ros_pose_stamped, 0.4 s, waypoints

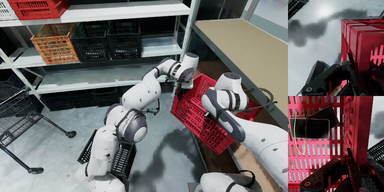R 361 -296 884, 0 0 -100, -64 77 0, 13. L 532 -157 883, 0 0 -100, 64 -77 0, 13. Camera -129 78 1607, 68 3 -73, 3 -100 -1
right_pose: {position: {x: 0.3611, y: -0.2955, z: 0.8840}, orientation: {x: -0.337, y: 0.941, z: 0.000, w: 0.000}}
right_gripper: {position: 0.0134}
left_pose: {position: {x: 0.5319, y: -0.1567, z: 0.8831}, orientation: {x: 0.941, y: 0.339, z: -0.002, w: 0.001}}
left_gripper: {position: 0.0133}

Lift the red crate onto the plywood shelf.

right_pose: {position: {x: 0.3614, y: -0.2960, z: 0.8845}, orientation: {x: -0.337, y: 0.941, z: 0.000, w: 0.000}}
right_gripper: {position: 0.0002}
left_pose: {position: {x: 0.5325, y: -0.1551, z: 0.8834}, orientation: {x: 0.942, y: 0.335, z: -0.002, w: 0.001}}
left_gripper: {position: 0.0526}
